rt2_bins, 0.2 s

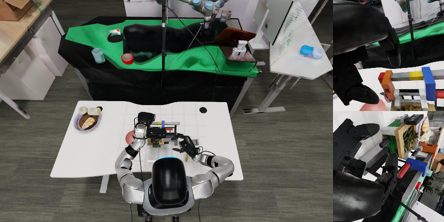R 288 -54 162, 5 96 -27, 96 3 29, 46, tips -9 59 129, -2 115 127, -44 50 62. L 372 69 251, 14 -8 -99, -85 50 -16, 57, tips -17 -52 128, -19 -122 126, -52 -47 58. Camera -146 11 1138, 57 -3 -82, -7 -100 -1

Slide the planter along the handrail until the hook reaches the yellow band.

0 128 128 128 128 128 128 128 128 128 128 128 128 128 128 128 128 134 131 129 118 139 149 117 128 128 128 128 128 128 128 128 128
